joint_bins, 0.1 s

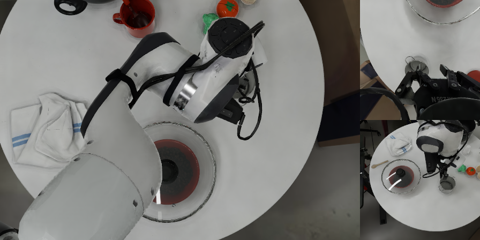R joints -13 47 -6 -83 3 132 -14, 695 -224 97, 1 -3 -100, 7 100 -3, 61. Camera 478 -192 979, 12 3 -99, 30 -95 1

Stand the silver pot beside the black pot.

128 132 128 134 128 126 128 183
